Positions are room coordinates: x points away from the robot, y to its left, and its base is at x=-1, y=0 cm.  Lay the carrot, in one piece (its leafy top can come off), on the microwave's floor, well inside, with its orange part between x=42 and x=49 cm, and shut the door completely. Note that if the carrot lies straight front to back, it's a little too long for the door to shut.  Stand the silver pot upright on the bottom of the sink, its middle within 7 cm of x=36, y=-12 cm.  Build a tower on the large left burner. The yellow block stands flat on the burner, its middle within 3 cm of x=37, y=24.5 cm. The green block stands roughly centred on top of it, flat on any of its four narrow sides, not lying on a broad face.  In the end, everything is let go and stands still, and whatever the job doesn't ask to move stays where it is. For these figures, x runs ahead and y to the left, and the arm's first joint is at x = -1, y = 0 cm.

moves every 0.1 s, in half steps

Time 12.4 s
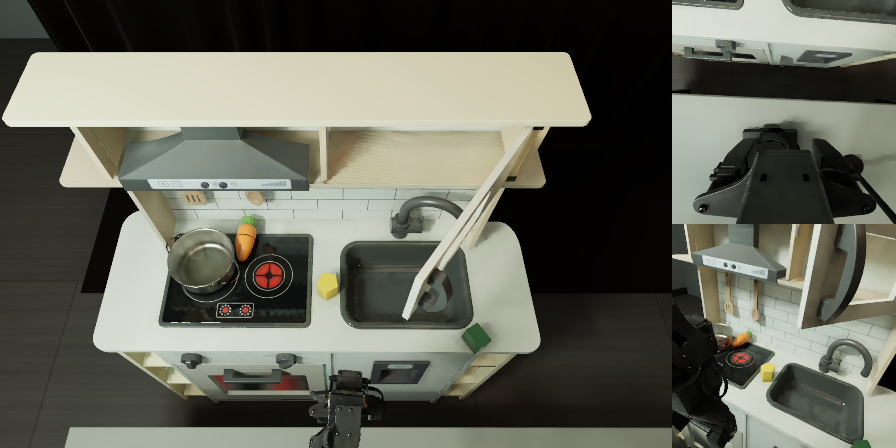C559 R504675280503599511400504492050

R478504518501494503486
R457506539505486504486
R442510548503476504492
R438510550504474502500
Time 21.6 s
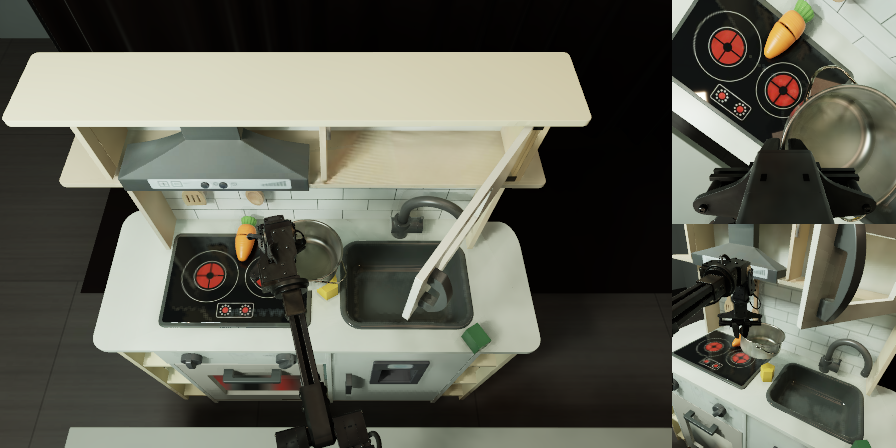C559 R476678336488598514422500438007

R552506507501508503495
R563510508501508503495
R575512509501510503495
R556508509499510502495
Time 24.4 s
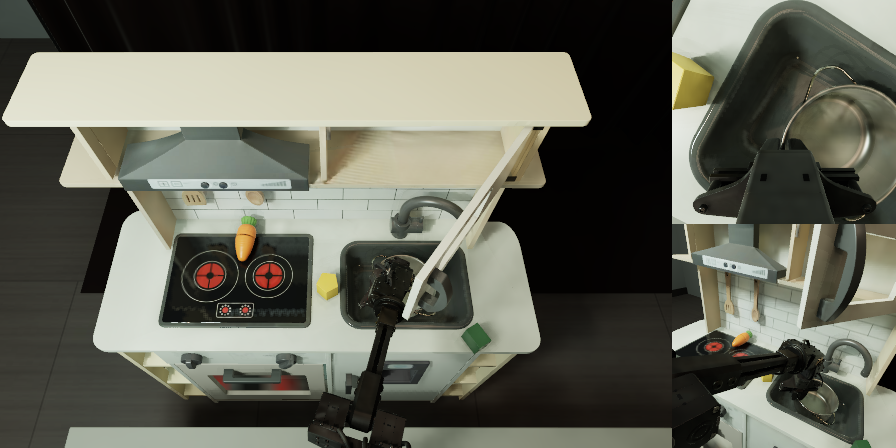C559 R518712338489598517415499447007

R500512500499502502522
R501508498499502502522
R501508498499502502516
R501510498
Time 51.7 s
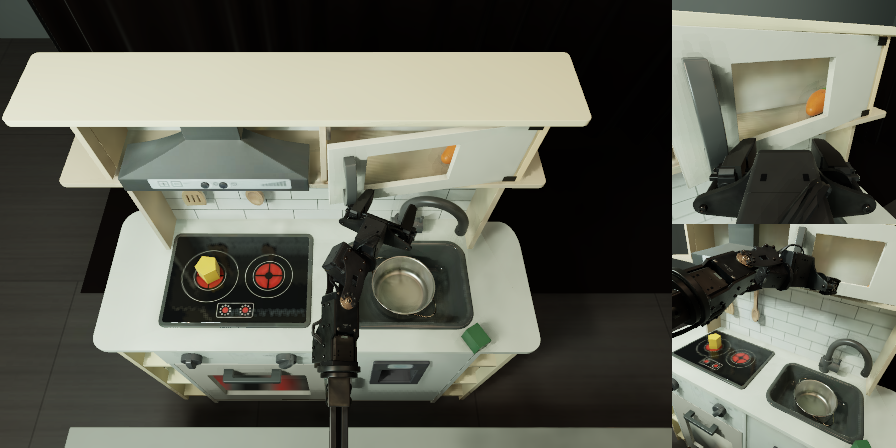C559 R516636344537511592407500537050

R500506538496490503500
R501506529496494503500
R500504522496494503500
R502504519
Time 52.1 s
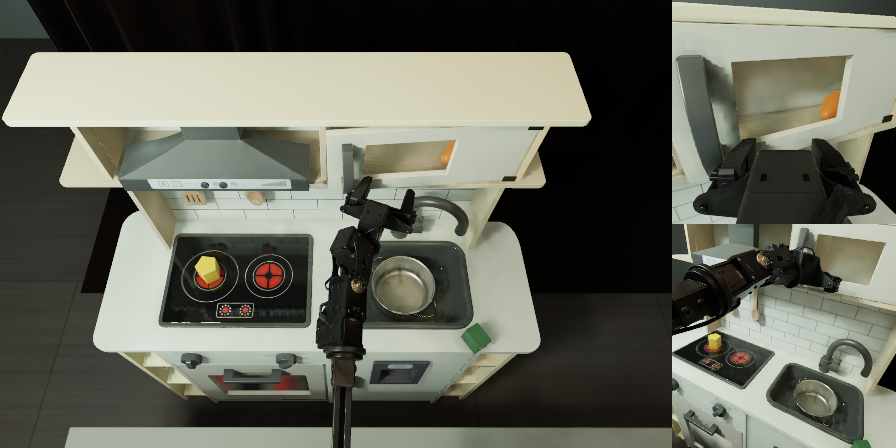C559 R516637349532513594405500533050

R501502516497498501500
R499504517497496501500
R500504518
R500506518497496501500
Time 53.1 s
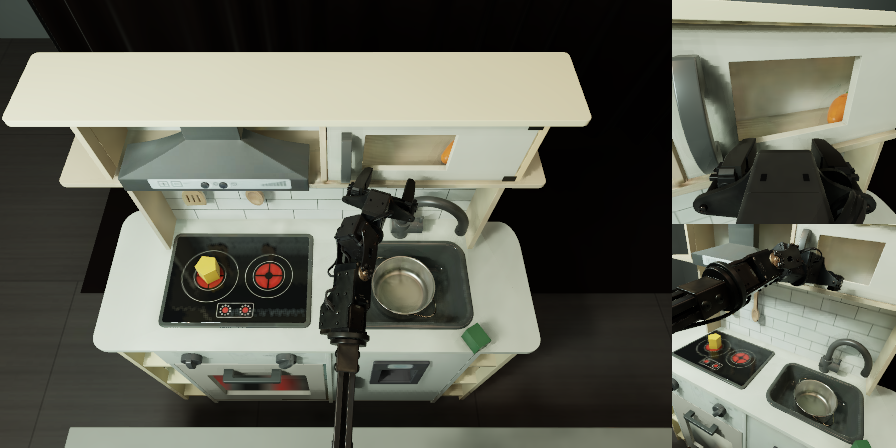C559 R516637353529514594405500530050

hold
R501504480
R501504461
R503508461493496501500
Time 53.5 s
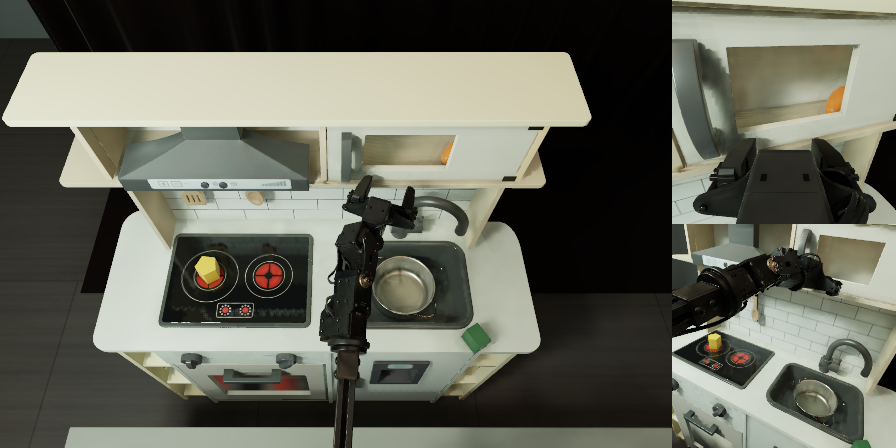C559 R516639350528517594404501528050

R507506466490496502500
R514520471484494506500
R516532470477492507500
R528542469471490506500
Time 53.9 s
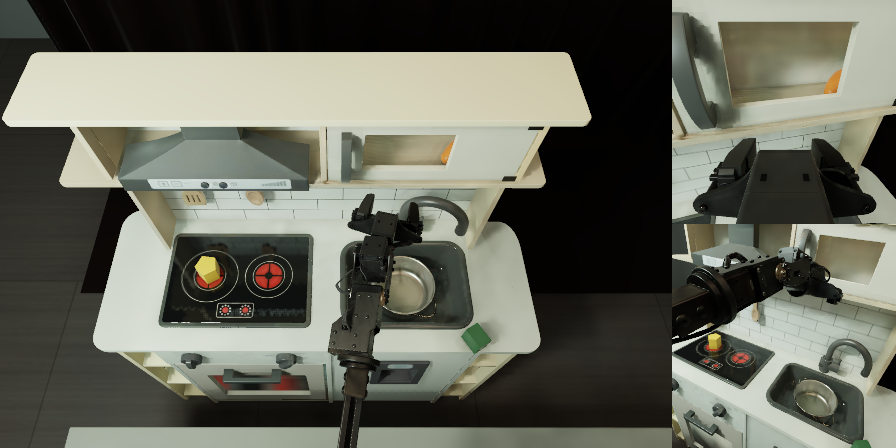C559 R518644345519530593402502520050

R533548469469486505500
R542552467471486506500
R549556468473486505500
R542542473481492502500
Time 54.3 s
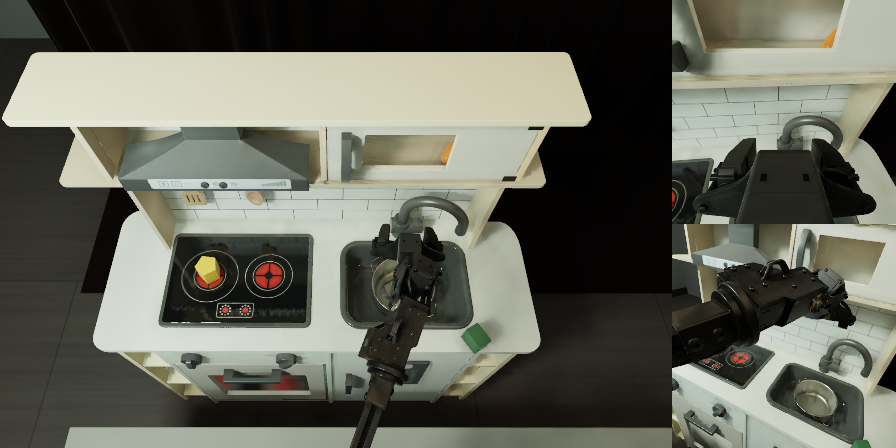C559 R525653339507547588400503507050

R543542474483492503500
R542548472483484503500
R550554471480486504500
R550556469482486505500
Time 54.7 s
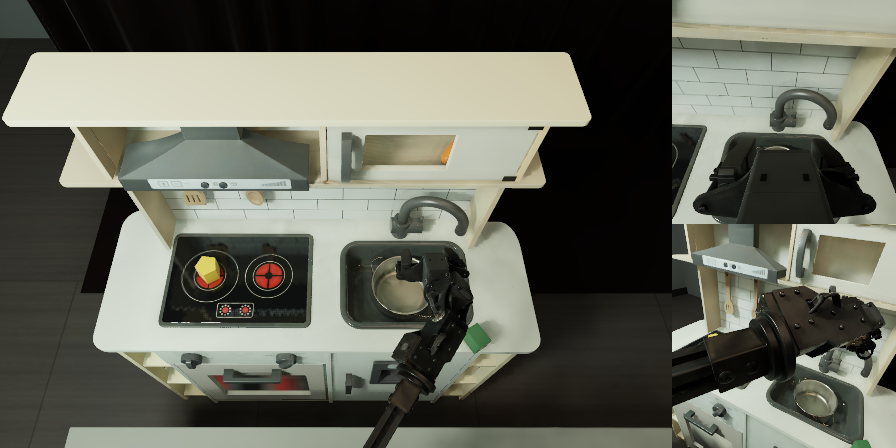C559 R533661334497557582400504493050

R550556469485484504500
R551558467485482504500
R535540477489490504500
R535538477492492503500
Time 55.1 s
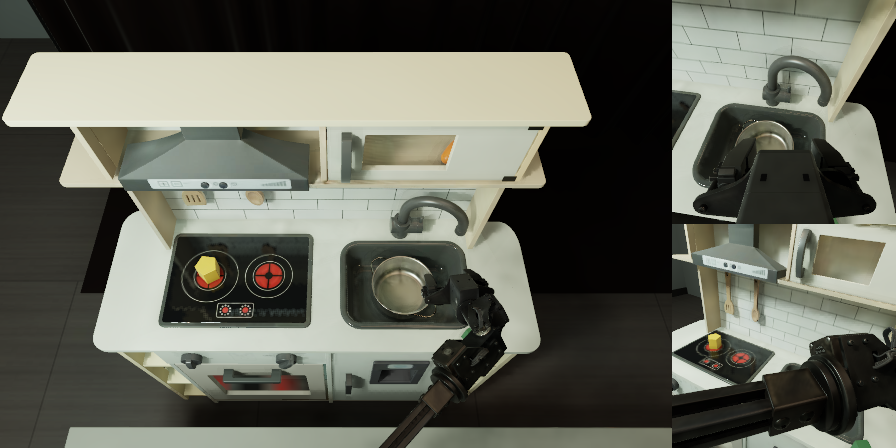C559 R541670330487563577402503482050

R536546471491480500500
R548554465488480503500
R534538476491490505500
R533536478492490503500
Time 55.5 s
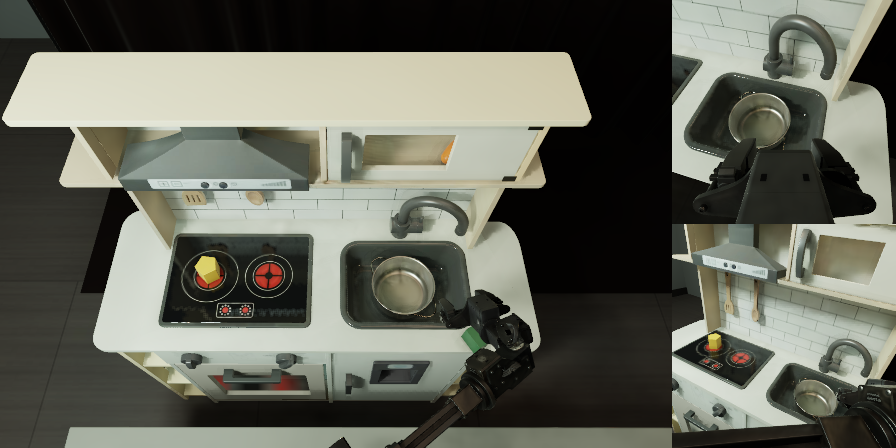C559 R548679324478568570405500469050

R535540473490482497500
R542546469489482499500
R533538474491486500500
R526532477491490500500
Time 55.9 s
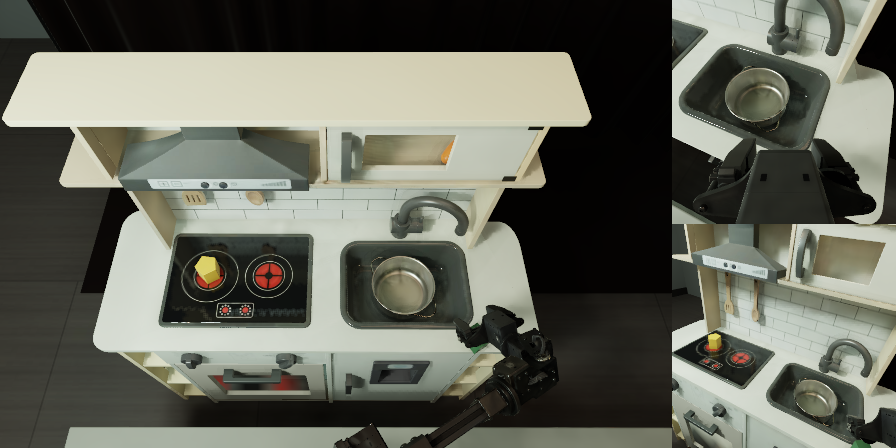C559 R554687320470571564409500458050

R521528479490490497500
R519524483493490497500
R516518485494492499500
R511514487494492499500
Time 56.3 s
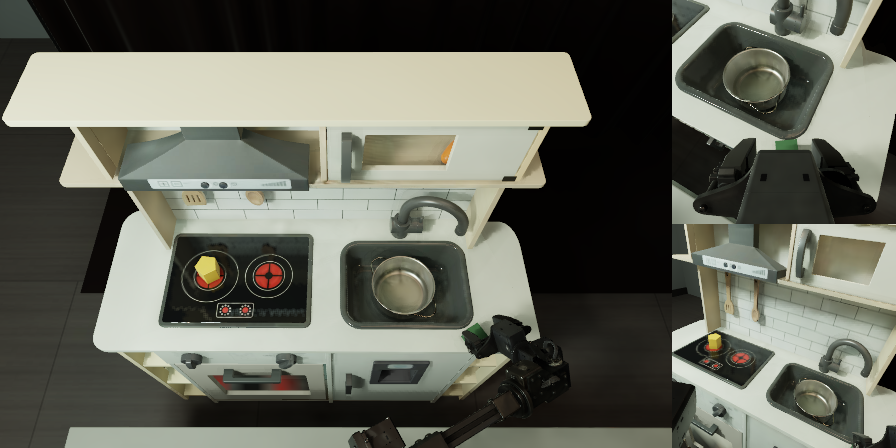C559 R558691317468574559412499453050

R508512488494494499500
R507512490496494500500
R507510490496494498500
R509510491496494500500
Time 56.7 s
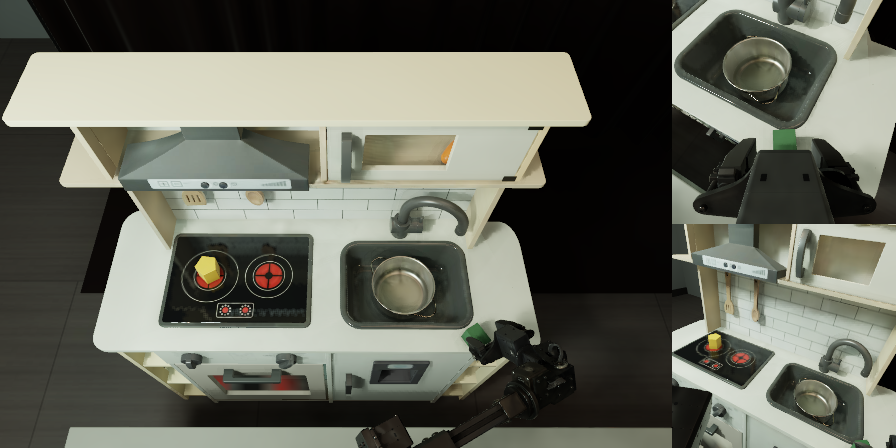C559 R560693315467576556414499450050

R508508493496494498500
R503506493
R500502496
hold
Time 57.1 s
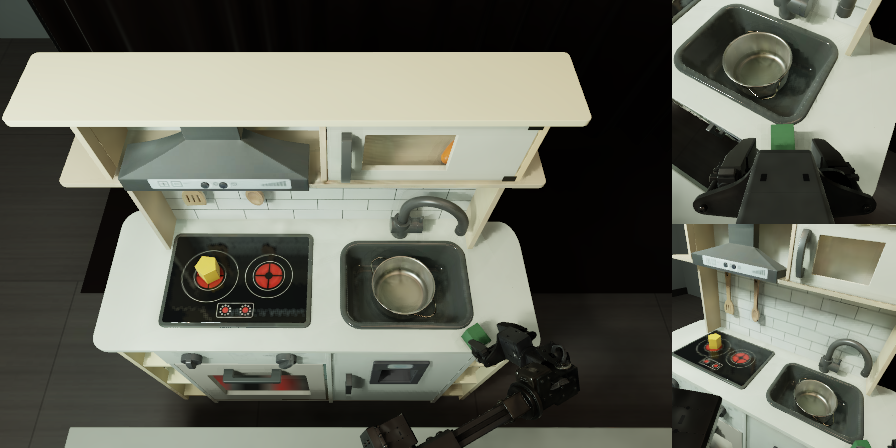C559 R561694315466576555414499448050

hold
R493516505
R489532515
R487538518
R484544515
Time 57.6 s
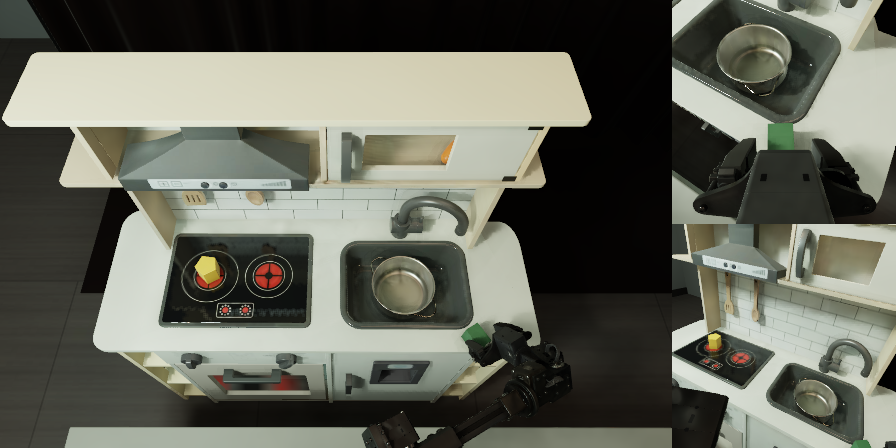C559 R560699316467577554414500448050

R486536511
R489526510
R492512507501500503494
R494506504501500503494
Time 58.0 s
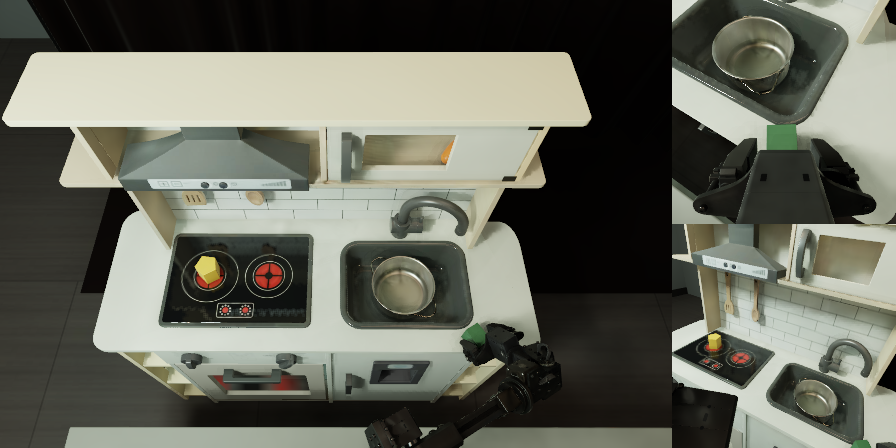C559 R559703317466577554415499448046

R494502504502500501488
R495502502499498502488
R495502502499500502488
R496502503500500500488
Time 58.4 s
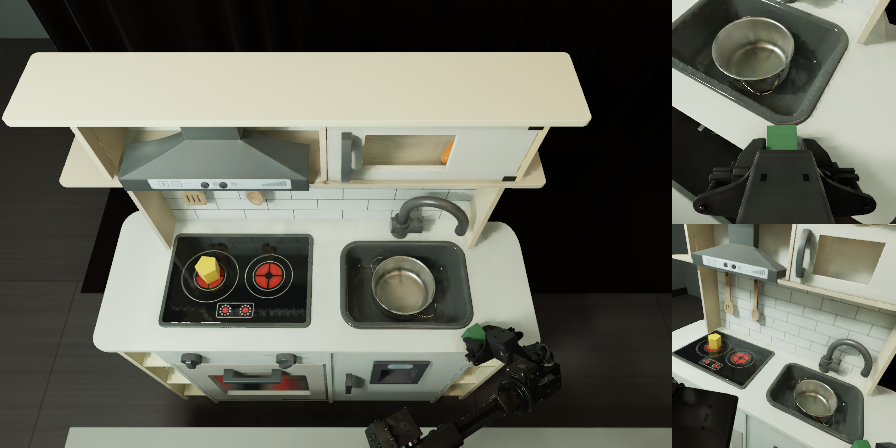C559 R559703317466577555415499448029

R497500501500500500488
R497500501500500500488
R497502501499500502488
R499500502500500500494
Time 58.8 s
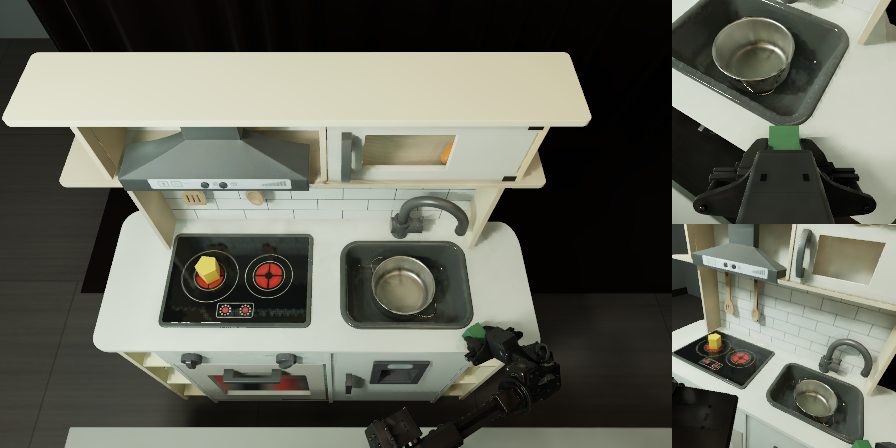C559 R559703318466577555415499448026

R500500500500500500494
R498486499499500502494
R498472499497500501504
R501454498
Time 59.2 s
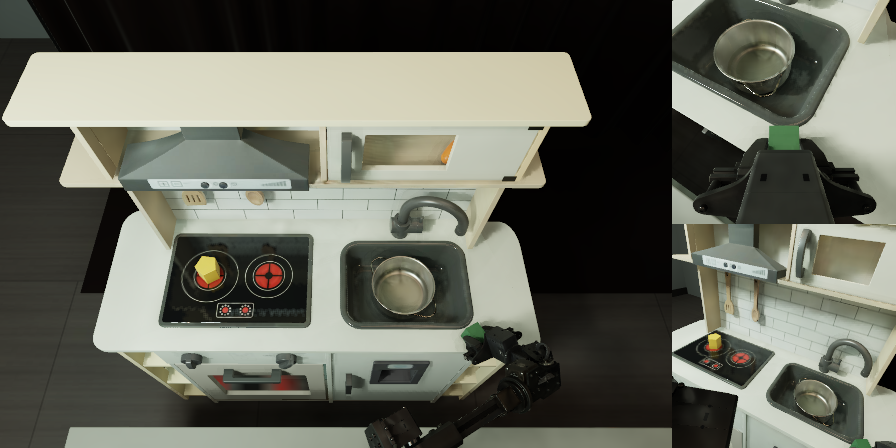C559 R558702318465577554414496449026

R501442498
R504456500
R503480499
R504492497
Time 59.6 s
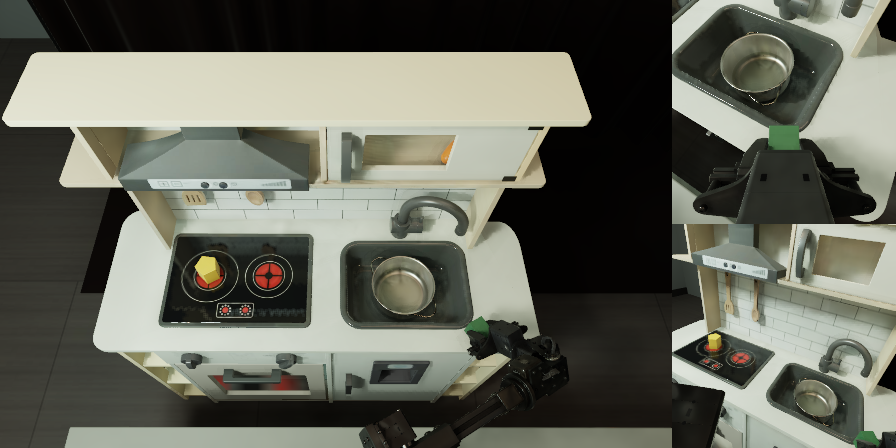C559 R559697318465577554414497449026

R502492496
R501492498
R504494497
R503494499
R501496498
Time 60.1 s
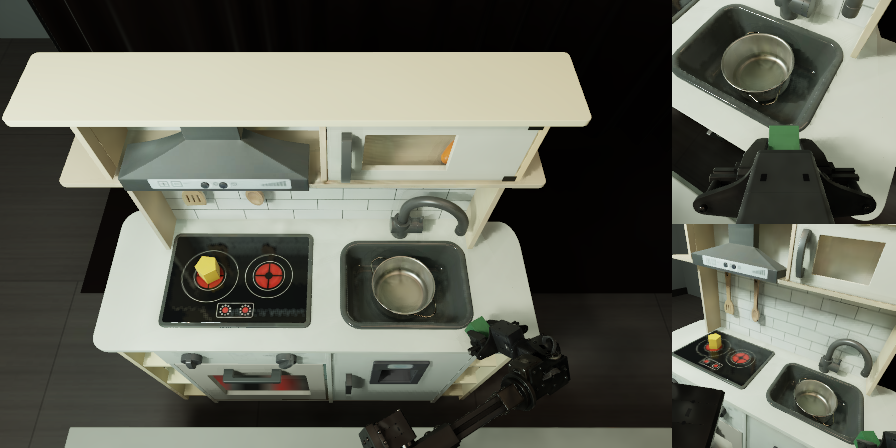C559 R559696318465577554414497448026

hold
hold
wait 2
R473490509
R445482518
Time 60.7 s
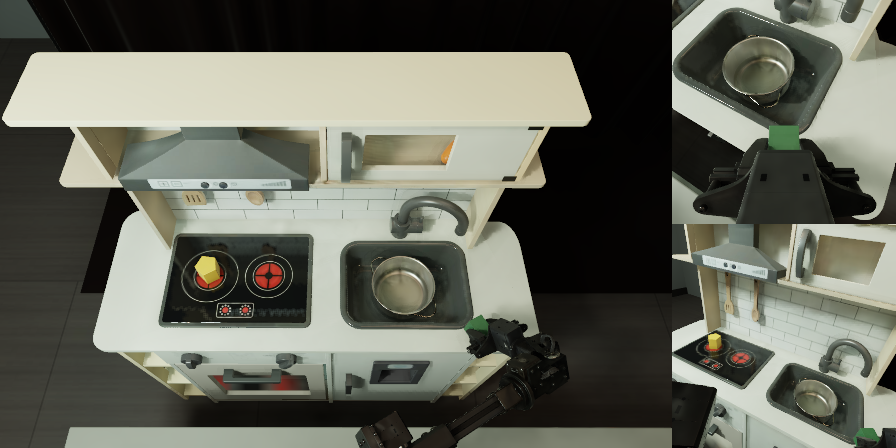C559 R556694318466577554414497449026

R427482523
R424490524503498499500
R425492522
R451494514
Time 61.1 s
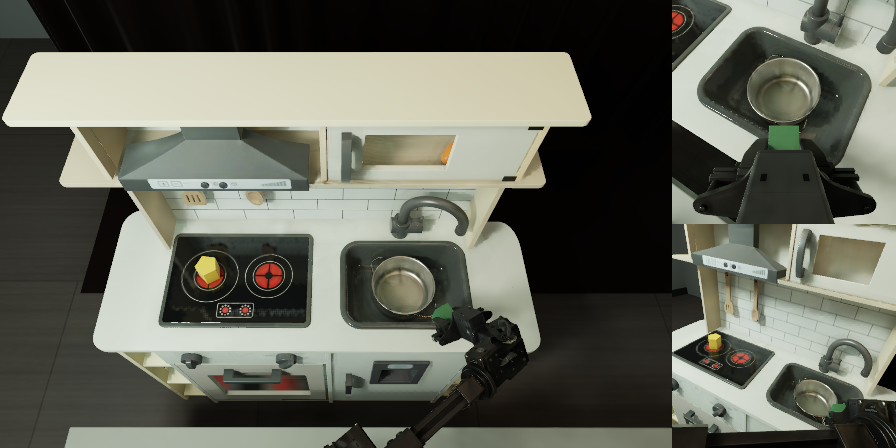C559 R543692322466578553415498448026

R448494515
R436498518
R423496521
R447496514
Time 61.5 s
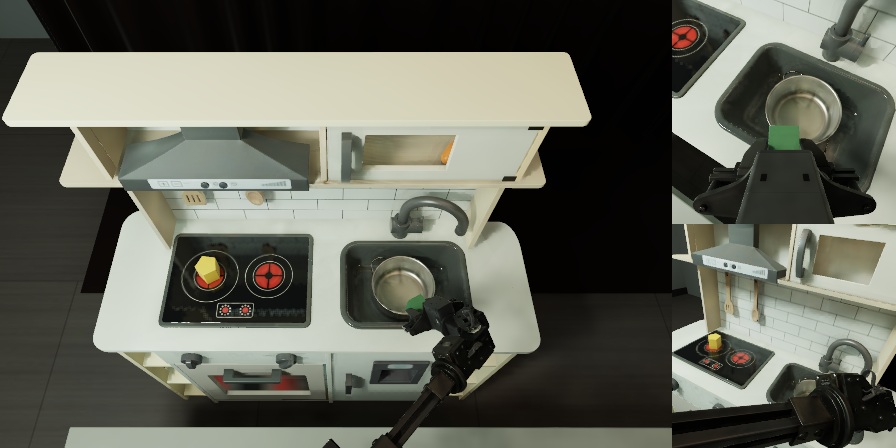C559 R531691325466578553415498448026

R447498513
R435500515
R422498516
R448498511
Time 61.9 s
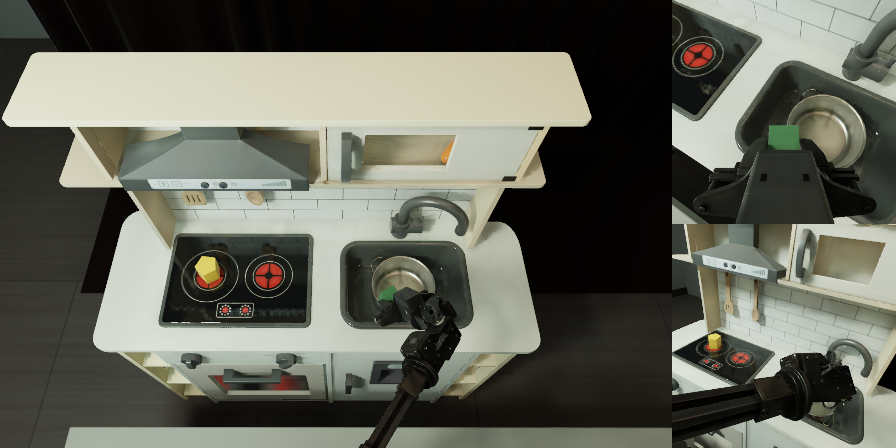C559 R520689328465577554415498448026

R449500509
R437502512
R422498516
R446500510
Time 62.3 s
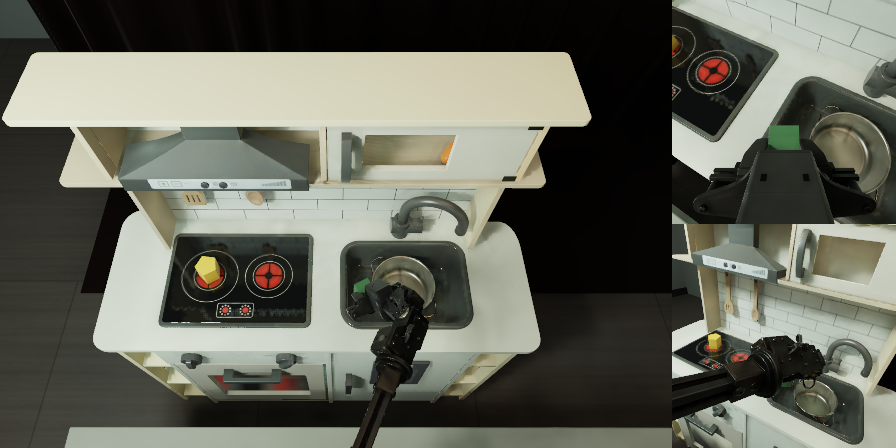C559 R509689331466577554414498448026

R447502508
R435502511
R421498513
R444502506500494500500
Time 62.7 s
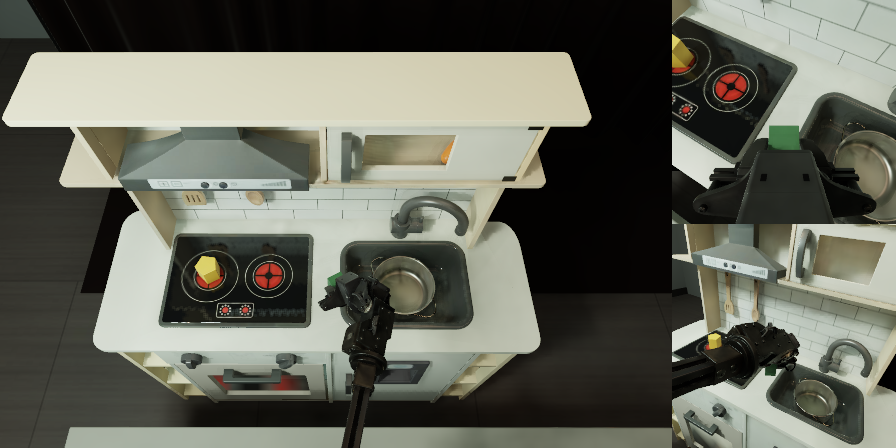C559 R497688333466578553414498448026

R447502508502494501500
R438498514
R422500514
R443504508
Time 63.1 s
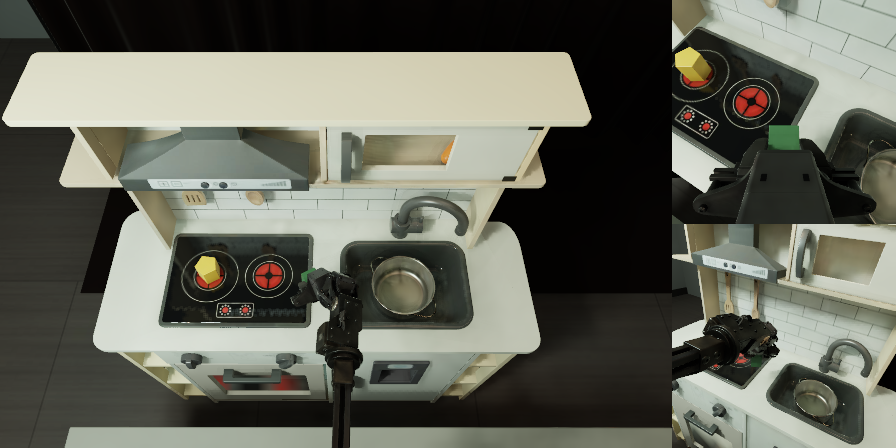C559 R486688334466577554414498448026

R446500512
R437500516
R421500517
R444502511500494500500
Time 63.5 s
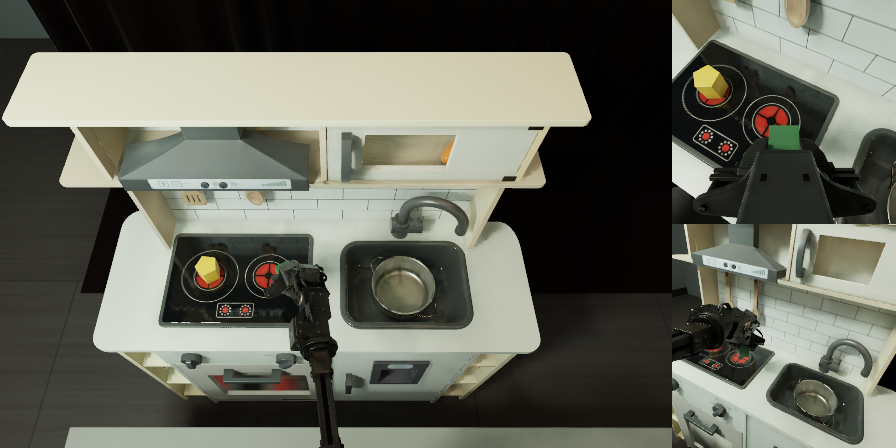C559 R475687337466577554414498448026

R446502510
R437502516
R419502517
R443506508
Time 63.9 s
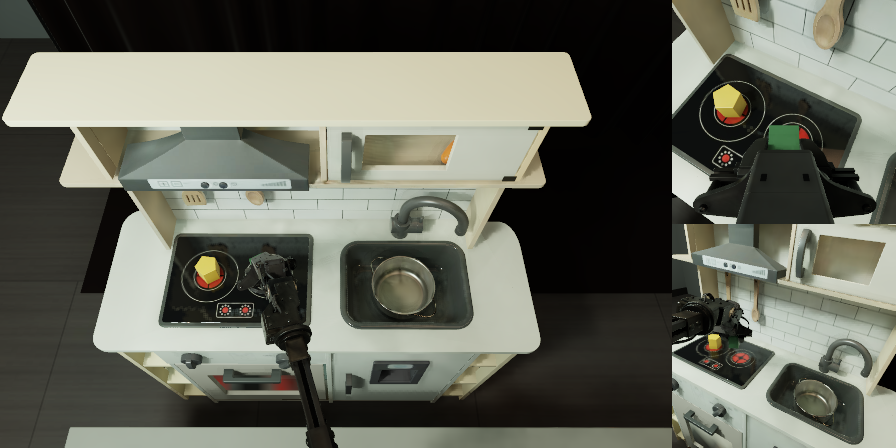C559 R464686339466577554414499448026

R445506509
R435502515
R422504516
R446510507498494499500
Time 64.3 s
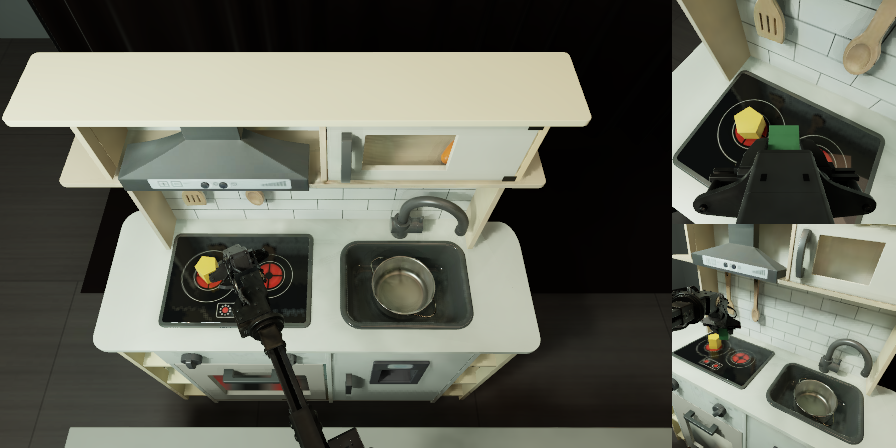C559 R453685342466577555414499449026

R453512506496494498500
R451508510
R451510510
R458512504
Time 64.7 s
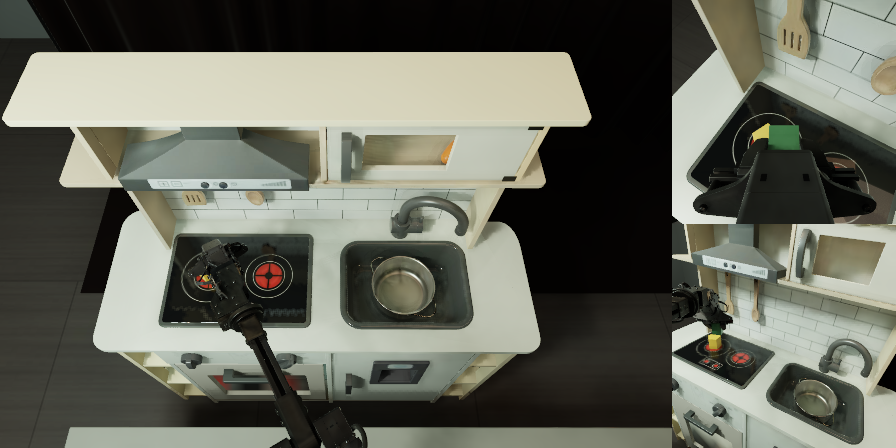C559 R444685345466576555415499448026

R471512504
R479510503
R479514503
R481514502
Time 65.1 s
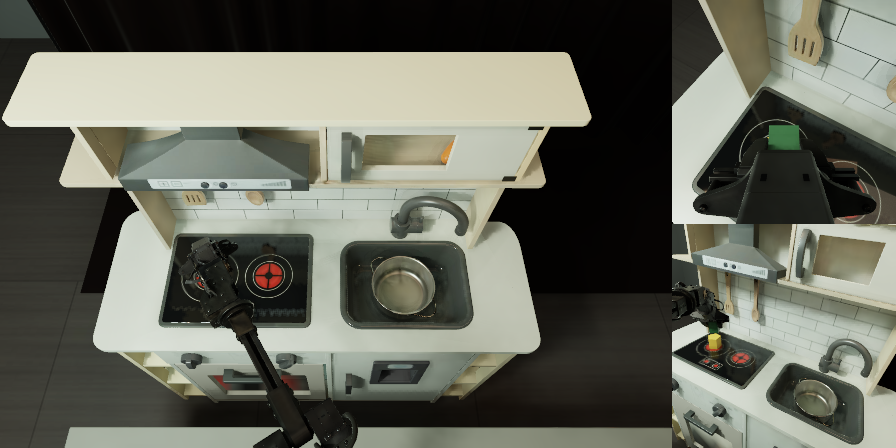C559 R441686346466576554415499448026

R481514502
R481512502
R481512502500500500500
R485510504
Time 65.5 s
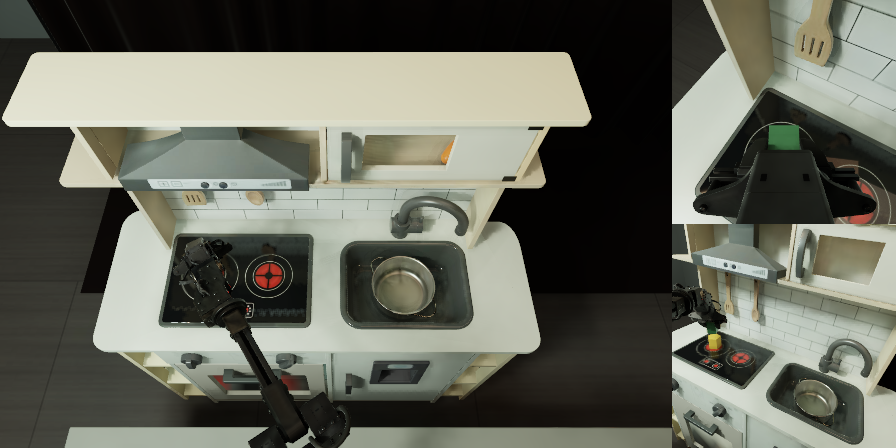C559 R438687346466577554414499448026

R488508501
R494506499
R496508500
R496506500
R497506501
R497506501
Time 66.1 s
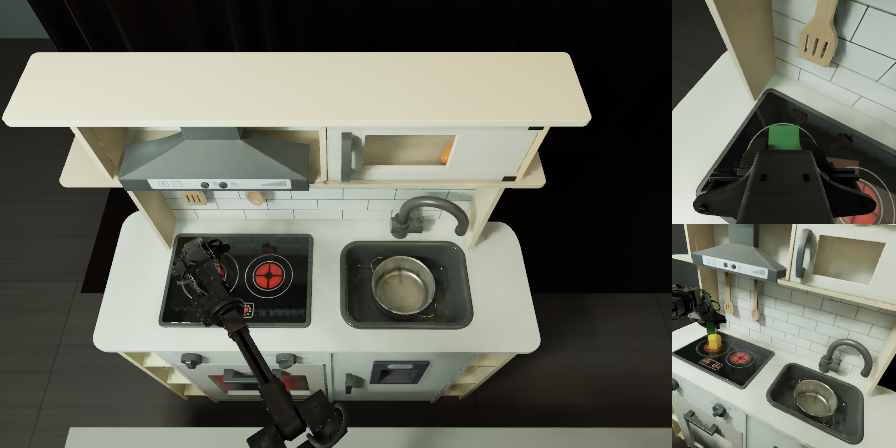C559 R437688346466577554414499448026

R498504499
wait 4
R503508499
R504514497
R505514498
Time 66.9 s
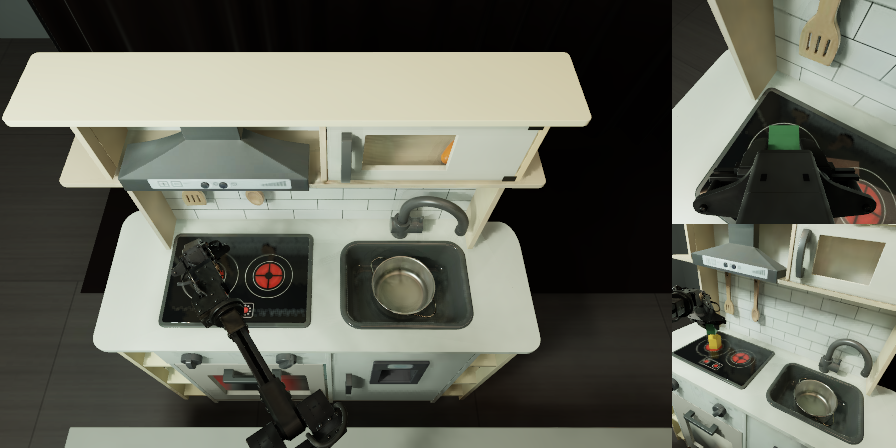C559 R437689346466577554415499448026

R506512496
R504510497
R502514501
R504518502
